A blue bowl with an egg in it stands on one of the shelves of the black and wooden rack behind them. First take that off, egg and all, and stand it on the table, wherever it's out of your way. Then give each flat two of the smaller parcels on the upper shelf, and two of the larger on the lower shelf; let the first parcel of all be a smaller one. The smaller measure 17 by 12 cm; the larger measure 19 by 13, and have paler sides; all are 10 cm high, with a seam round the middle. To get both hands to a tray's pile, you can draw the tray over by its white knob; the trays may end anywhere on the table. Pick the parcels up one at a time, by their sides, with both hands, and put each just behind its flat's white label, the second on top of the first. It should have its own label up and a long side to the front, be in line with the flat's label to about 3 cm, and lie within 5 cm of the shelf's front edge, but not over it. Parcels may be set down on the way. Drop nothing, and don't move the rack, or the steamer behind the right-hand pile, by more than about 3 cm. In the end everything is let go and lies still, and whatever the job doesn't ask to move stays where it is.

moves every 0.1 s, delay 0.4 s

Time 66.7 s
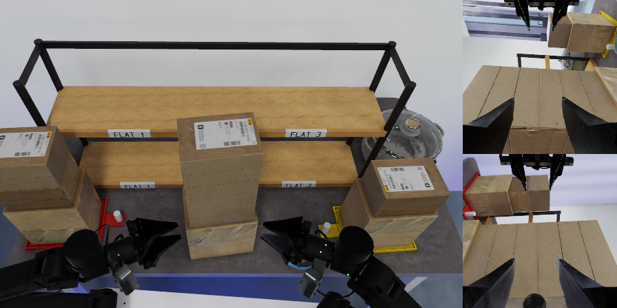C552 R524684341407502537501400508046 L478682340592501540503600493050

L503500501
L502500500
hold
hold
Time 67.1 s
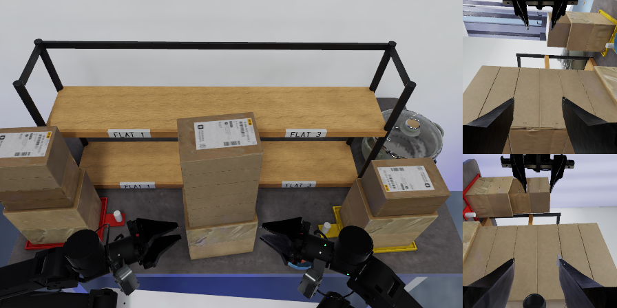C552 R523684340407502537500400507046 L478682340591501541502600493050

hold
hold
R500496503498501499500 L499496503498498501500
R501493506496503498500 L498493506496496502500
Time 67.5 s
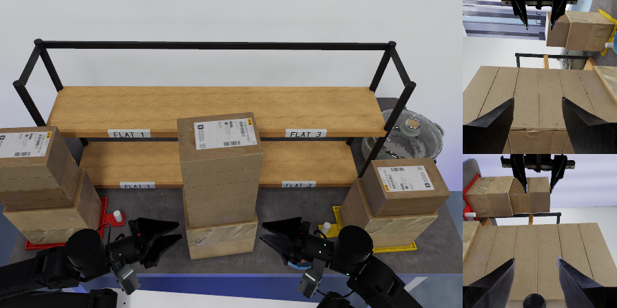C552 R523683341407502537500400507046 L479682340591502541501600493050

R502491511492506496505 L497489511492492503500
R503490514489507495505 L496488514489490505500
R505488516487509494505 L494486516487487505500
R506487516486509493500 L493486517486486506500
R507487517486510493505 L493486517486485506506
R507488516486510493500 L493487516487484506506
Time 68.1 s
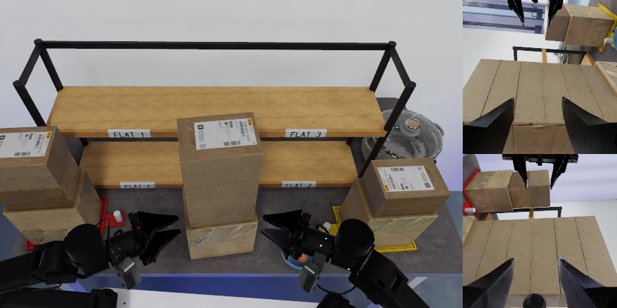C552 R524679344409507541498401512049 L478678343588507546499599487050

R508488516485511494505 L493488515488483505507
R508488516485512494500 L492488515488483504500
R508489516486512494500 L492487515489482504500
R508490516486512494500 L493487514490481504500
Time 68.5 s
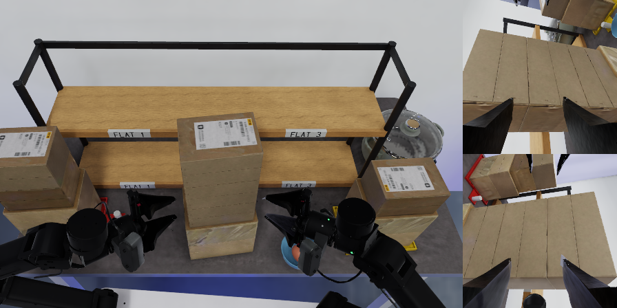C552 R526671350416520550493404526055 L476670349578521558496596471053

R508491514487511494500 L495489512492482503500
R508492513487511495500 L495490510493483503500
R507496510490508496500 L495493507495487502500
R505499507492506497500 L496496505497490501500
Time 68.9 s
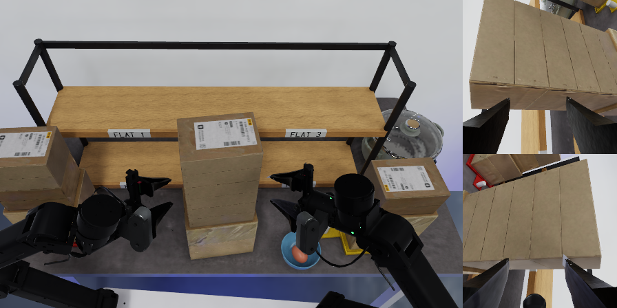C552 R528664357426534557491410542058 L474664355563534570499590457058

R503501503495503498500 L497499502499494500500
R502503501497502500500 L498500501500497500500
R501503499
hold
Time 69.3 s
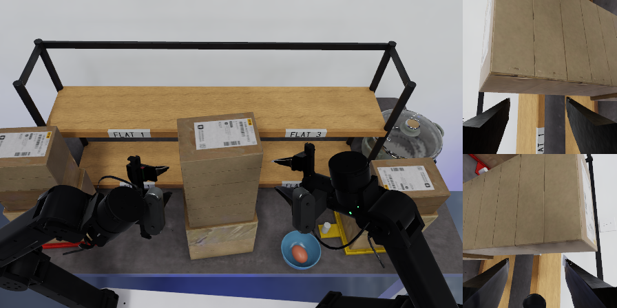C552 R530659362435545561492416554058 L473659358548541578505587451058

hold
hold
hold
hold
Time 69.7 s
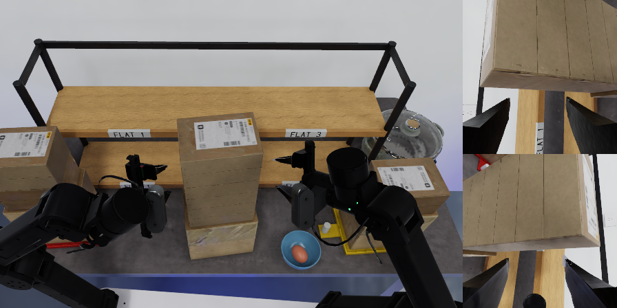C552 R531659362437548561492418556058 L472659359545541579507587451058

hold
hold
hold
R496500506 L502500505
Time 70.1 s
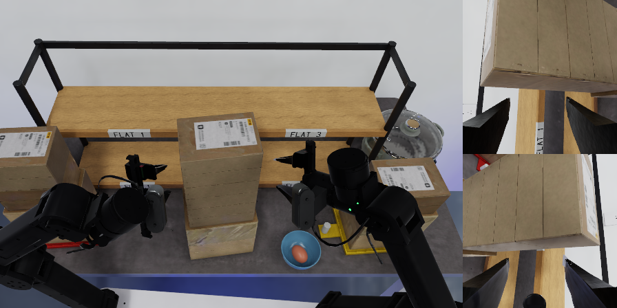C552 R531659362437548561493418556058 L472659359545541579507587451058

R493500512 L504500509
R489500520 L508499514
R487499523 L510498517
R487498523 L510497516
R488498521 L510498514
R484497509501496501500 L517499506499504498500
R479496498500493502500 L524500499498506497500
